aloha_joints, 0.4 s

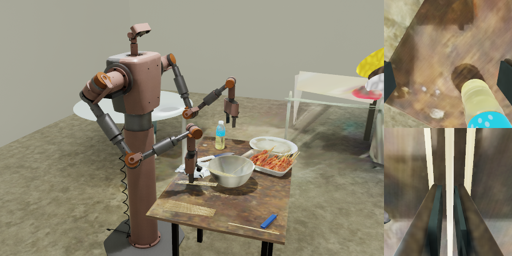R joints 132 -82 -130 -83 33 111 30, 393 -175 14, 0 0 -100, 19 -98 0, 8. L joints -115 -99 90 -107 14 132 -36, 450 426 139, 0 4 -100, 66 -75 -3, 78. Camera 947 -1676 890, -32 88 -34, 94 34 0
[-2.012, -1.733, 1.577, -1.870, 0.245, 2.300, -0.631, 1.00, 2.312, -1.433, -2.271, -1.445, 0.578, 1.931, 0.529, 0.10]

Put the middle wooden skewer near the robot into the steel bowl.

[-2.012, -1.733, 1.577, -1.870, 0.245, 2.300, -0.631, 1.00, 2.310, -1.433, -2.270, -1.445, 0.579, 1.926, 0.529, 0.00]
